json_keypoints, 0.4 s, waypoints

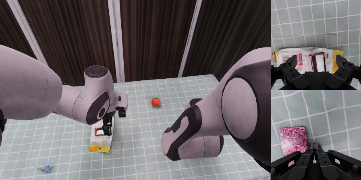R 340 -253 19, 0 0 -100, -99 11 0, 1. L 431 61 103, 2 -2 -100, -100 4 -3, 85. Camera 9 -36 809, 66 -2 -75, -4 -100 -1
{"right": {"points": [340.6, -252.6, 139.3, 350.8, -254.0, 19.3, 329.6, -251.7, 19.3]}, "left": {"points": [427.6, 63.2, 223.3, 378.3, 63.5, 102.0, 483.0, 59.0, 104.6]}}

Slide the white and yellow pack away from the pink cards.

{"right": {"points": [340.6, -252.6, 139.3, 350.2, -254.0, 19.3, 330.3, -251.8, 19.4]}, "left": {"points": [449.5, 37.4, 210.9, 396.7, 40.0, 91.0, 501.5, 35.0, 90.7]}}
